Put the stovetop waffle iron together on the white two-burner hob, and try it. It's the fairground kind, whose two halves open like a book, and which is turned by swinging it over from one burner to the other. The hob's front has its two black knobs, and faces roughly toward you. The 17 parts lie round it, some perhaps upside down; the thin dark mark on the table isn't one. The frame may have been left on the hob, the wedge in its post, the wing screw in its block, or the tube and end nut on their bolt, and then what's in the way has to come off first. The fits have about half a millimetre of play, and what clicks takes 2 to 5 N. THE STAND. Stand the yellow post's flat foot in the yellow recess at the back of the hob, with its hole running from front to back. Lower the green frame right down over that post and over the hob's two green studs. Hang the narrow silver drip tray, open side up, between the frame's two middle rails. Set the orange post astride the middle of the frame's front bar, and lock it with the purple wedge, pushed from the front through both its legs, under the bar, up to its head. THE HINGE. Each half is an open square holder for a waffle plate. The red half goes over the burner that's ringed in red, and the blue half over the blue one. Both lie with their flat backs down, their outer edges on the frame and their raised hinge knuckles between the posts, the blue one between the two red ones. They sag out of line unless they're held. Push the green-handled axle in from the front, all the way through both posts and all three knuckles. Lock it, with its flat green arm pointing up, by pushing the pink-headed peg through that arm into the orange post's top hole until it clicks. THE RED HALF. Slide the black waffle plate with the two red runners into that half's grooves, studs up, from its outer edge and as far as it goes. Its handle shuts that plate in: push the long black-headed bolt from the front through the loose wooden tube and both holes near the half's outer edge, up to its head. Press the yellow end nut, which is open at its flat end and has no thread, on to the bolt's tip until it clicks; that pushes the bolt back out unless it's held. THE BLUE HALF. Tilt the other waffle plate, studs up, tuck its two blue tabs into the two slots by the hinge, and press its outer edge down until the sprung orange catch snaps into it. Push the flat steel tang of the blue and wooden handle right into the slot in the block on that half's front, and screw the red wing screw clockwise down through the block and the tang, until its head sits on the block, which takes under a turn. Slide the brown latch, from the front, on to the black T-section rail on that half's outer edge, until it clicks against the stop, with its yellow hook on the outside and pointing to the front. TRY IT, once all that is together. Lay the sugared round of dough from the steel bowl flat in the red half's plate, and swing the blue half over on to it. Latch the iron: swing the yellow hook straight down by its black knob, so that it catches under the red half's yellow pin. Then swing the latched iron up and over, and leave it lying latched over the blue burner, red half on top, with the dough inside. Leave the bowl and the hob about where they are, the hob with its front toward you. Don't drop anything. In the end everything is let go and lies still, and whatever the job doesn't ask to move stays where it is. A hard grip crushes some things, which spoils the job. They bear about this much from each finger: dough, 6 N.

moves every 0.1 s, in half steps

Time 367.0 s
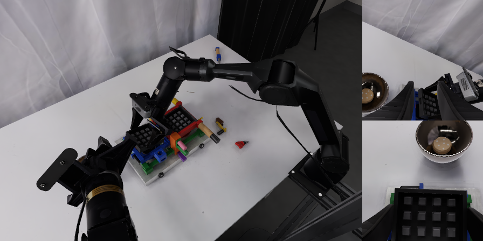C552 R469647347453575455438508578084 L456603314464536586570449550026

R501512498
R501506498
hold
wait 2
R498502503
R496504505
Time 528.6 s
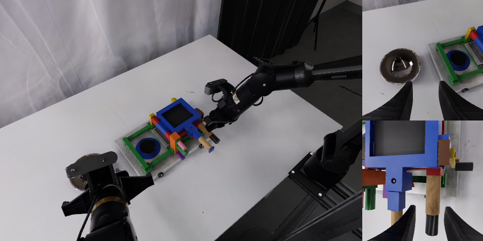C552 R523648358456590505574533559033 L460619305471564571593502536030

R509504504
R506502502
R505502504
R505502504
R505502504
R504500501
hold
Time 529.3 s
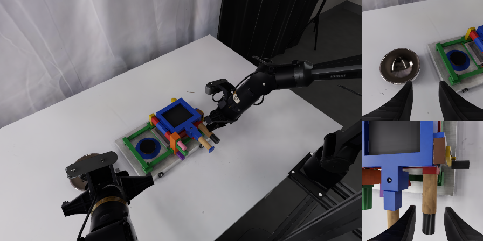C552 R524648358458590504575532558034 L460619305471564571593502536030

hold
hold
hold
R492512501
R484522501503498500500
R479530502
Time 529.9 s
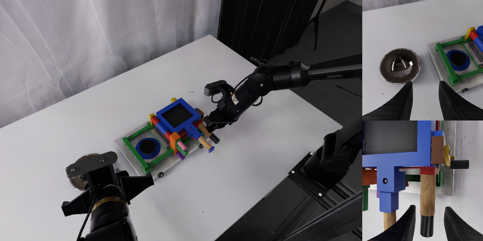C552 R524651358459591504575531558034 L460619305471564571593502536030

R478528503
R483520502
R486516499
R487516498
R488518496
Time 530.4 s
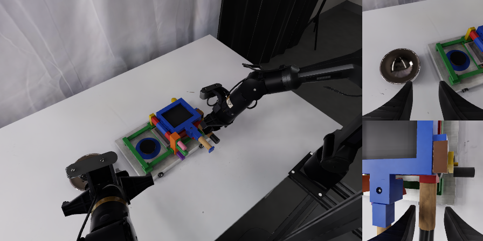C552 R521655360459591505575530560034 L460619305471564571593502536030

R490518497
R489518494
R489520494
R492516494
R496512495
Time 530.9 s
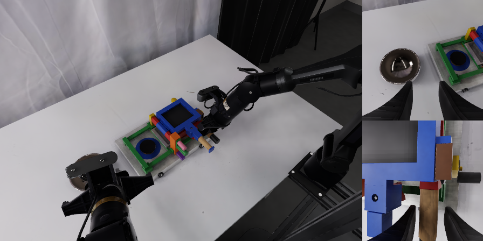C552 R519657360459591506574530560034 L460619305471564571593502536030

R498508493
R499506494
R499506494
R499506494
R499504494
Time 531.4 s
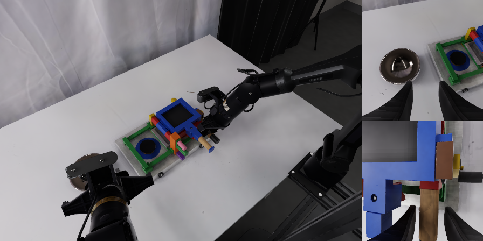C552 R519658360459591506574530560034 L460619305471564571593502536030

R498502496
hold
hold
hold
hold
R500500500500500500475
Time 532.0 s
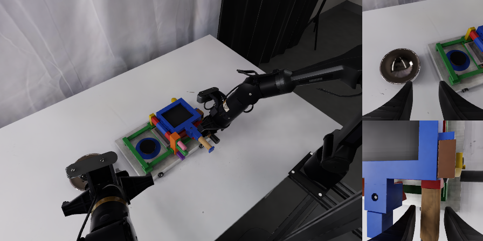C552 R519658359458591505574530560034 L460619305471564571593502536030

R501500498500500500475
R500500500500500500487
R500500500498500499488
R501500498500500500488
R500500500500500500488
R502480501
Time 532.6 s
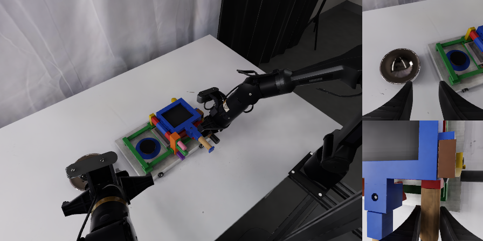C552 R519658359458591505574531560021 L460619305471564571593502536030

R503460502499502502490
R500440497
R493422492
R482410491501500506490
R477406488501500508490
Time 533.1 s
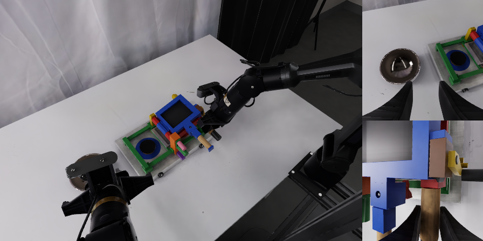C552 R519650358461592504576530558021 L460619305471564571593502536030

R470408483501498508490
R464408475501498508490
R454414468501498508490
R449418462502498511490
R442426454499498512490
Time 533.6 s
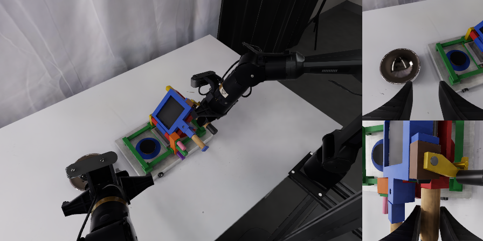C552 R515639355461592504576529558021 L460619305471564571593502536030

R439436452499498512490
R437448450498498509490
R440464453
R442476454
R445486456
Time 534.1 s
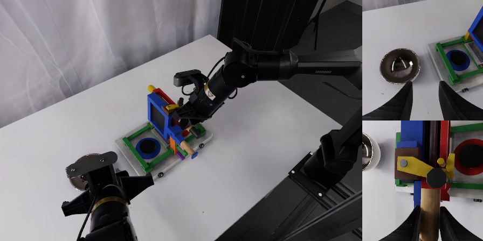C552 R501629344455589502573535558021 L460619305471564571593502536030

R448496456500500500490
R450502460
R452510461
R450514463500502500490
R454522468
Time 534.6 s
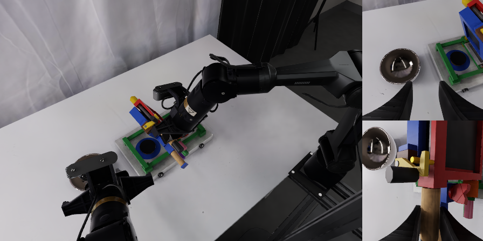C552 R489631334455589501573536558021 L460619305471564571593502536030

R454526471
R458532473
R459534474502502504490
R464538478
R468540483
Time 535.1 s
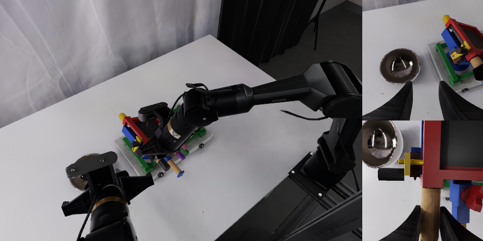C552 R481642327455589500573536558021 L460619305471564571593502536030

R479522492
R484520495
R487516498
R487516498
R488506499
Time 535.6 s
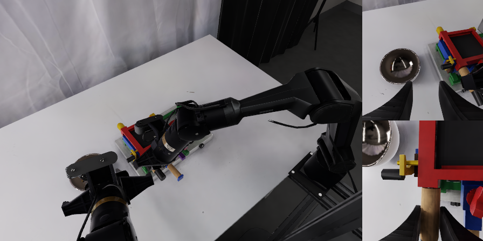C552 R478650325456590501573536558021 L460619305471564571593502536030

R490502503
R490496503500502507490
R490496503500502507490
R492496501500502507490
R492498501501502506490
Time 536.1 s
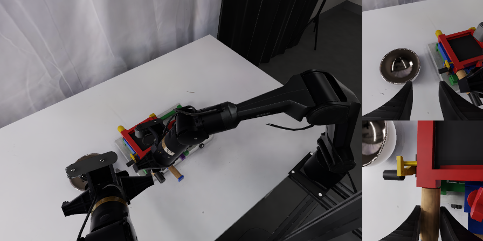C552 R477653325455589501573536558021 L460619305471564571593502536030

R492502501
R493502502
R494502505
R495502504
R495500504
R496500505
R496502505
